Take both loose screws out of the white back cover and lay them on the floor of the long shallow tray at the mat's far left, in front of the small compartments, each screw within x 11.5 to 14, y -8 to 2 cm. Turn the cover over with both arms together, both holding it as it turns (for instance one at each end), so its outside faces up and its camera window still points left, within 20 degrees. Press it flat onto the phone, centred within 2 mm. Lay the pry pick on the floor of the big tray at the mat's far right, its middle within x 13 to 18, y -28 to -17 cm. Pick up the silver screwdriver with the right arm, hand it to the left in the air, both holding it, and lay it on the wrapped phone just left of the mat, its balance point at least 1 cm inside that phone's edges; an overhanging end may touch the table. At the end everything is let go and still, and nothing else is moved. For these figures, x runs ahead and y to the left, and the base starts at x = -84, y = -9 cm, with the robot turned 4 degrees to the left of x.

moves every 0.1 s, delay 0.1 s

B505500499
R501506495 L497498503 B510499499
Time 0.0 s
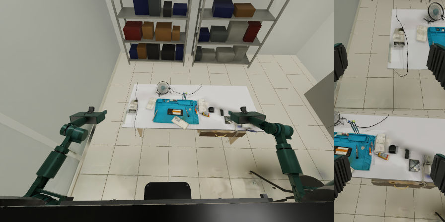C556 R613693376498568573600498504080e619642251 L387690377502565576600500498080e383641249 E500556

R501506495 L497497503 B515499499
R501504497 L497498502 B518498499
R501503498 L497498502 B519498499
R500501499 L498498502 B519497499
L499499501 B519497499
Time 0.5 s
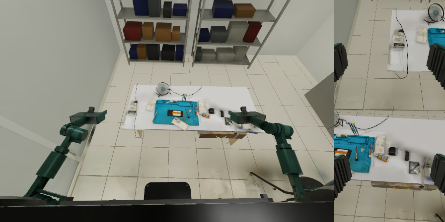C556 R607691379497568573600498506080e615640253 L381688376501565576600500499080e379640248 E500556

B518497499
B518497499
B518497499
B518498499
B519498499
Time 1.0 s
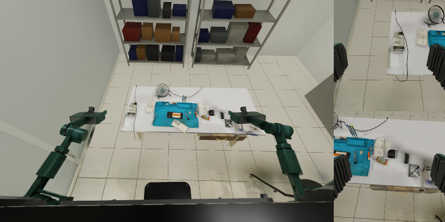C556 R610692374498568573600498505080e617641248 L384690373501565576600500498080e381641245 E500556

B519498499
B519497499
B519497499
B518497499
B518497499
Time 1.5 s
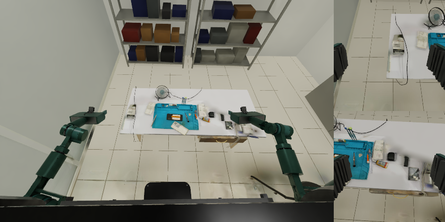C556 R614691378498568573600498504080e620640252 L388688378502565576600500498080e384640251 E500556

B518497498
B518497499
B519497499
B519498499
B519498499
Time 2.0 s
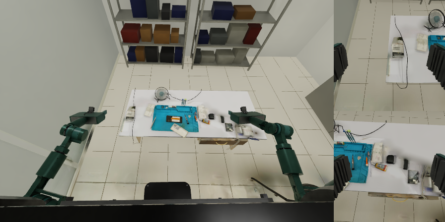C556 R614689378498568573600498504080e620638252 L388686379502565576600500497080e384637251 E500556

B519498498
B518497498
B518497499
B518497499
B519497499
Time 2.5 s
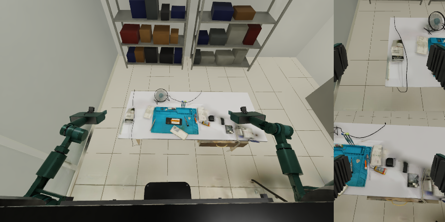C556 R615692376498568573600498505080e621641250 L389689375501565576600500498080e385640247 E500556

B519497499
B519497499
B519497498
B518498499
B518498499
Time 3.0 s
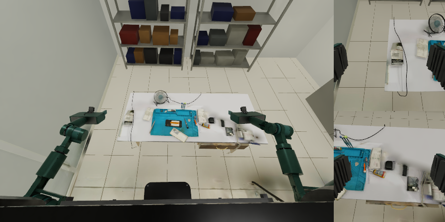C555 R613688379498568573600498504080e619637254 L387686380502565576600500498080e383637252 E500556

B518498499
B518497499
B519497499
B519497499
B519497498
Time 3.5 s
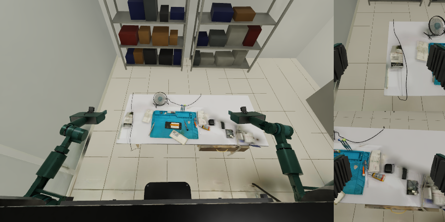C556 R613693375498568573600498504080e619642249 L387690375502565576600500498080e383642247 E500556

B519497499
B518497499
B518497499
B518497499
B518498498
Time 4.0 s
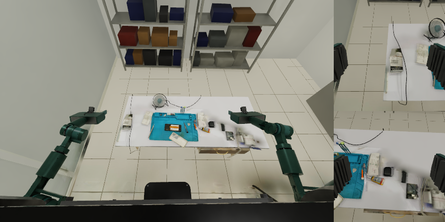C556 R611693375498568573600498504080e617642250 L385690376502565576600500498080e381642248 E500556

B519498498
B519498499
B519497499
B519497499
B519497499
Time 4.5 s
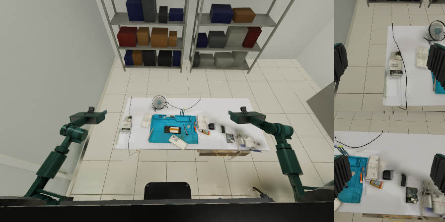C556 R616694378499568573600498503080e621643252 L390691380503565576600500497080e385643253 E500556

B518497499
B518497499
B518497499
B518497498
B519498499
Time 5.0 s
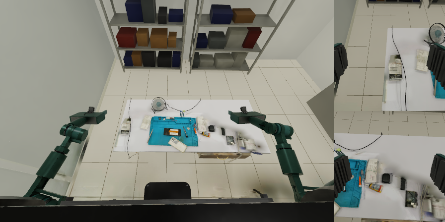C556 R614692377498568573600498504080e620641251 L388689378502565576600500497080e384641250 E500556

B519498499
B519498499
B519497499
B519497498
B518497498
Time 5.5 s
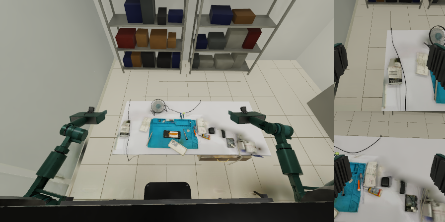C556 R614692376498568573600498504080e620641251 L388690377502565576600500498080e384641249 E500556

B518497499
B518497499
B518497499
B519497499
B519498499
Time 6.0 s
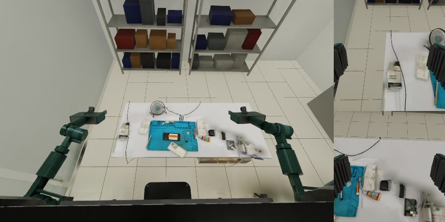C557 R613693375498568573600498504080e619642249 L387691375502565576600500498080e383642247 E500556

B519498499
B519498499
B519497499
B518497499
B518497499
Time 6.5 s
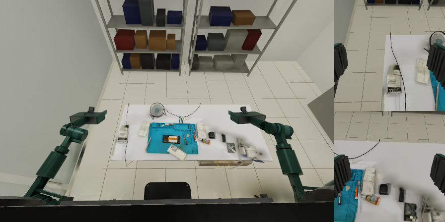C556 R615691375498568573600498504080e621640250 L389689375502565576600500498080e385640247 E500556

B518497498
B518497498
B519497499
B519497499
B519498499
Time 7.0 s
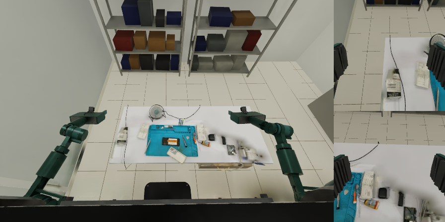C556 R613695375498568573600498505080e620644249 L387693374501565576600500498080e384644246 E500556

B519498499
B519498499
B518497499
B518497499
B518497498
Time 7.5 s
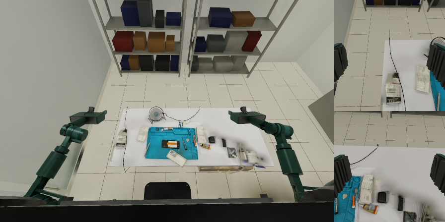C556 R612692376498568573600498504080e618641250 L386690376502565576600500498080e382641249 E500556

B519497498
B519497498
B519497499
B519497499
B518498499
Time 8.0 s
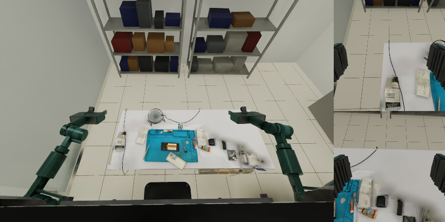C556 R613690380498568573600498504080e619639254 L387687380502565576600500498080e383639253 E500556

B518498499
B518498499
B519497499
B519497499
B519497499
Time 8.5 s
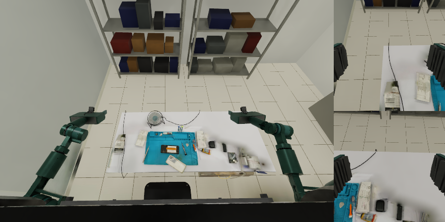C556 R616689375499568573600498503080e620638250 L390686379503565576600500496080e384638251 E500556

B519497499
B518497499
B518497498
B518497498
B519498499
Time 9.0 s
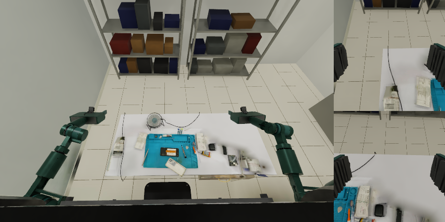C556 R615692378499568573600498504080e620641253 L389690380502565576600500497080e384641252 E500556

B519498499
B519498499
B519497499
B518497499
B518497499
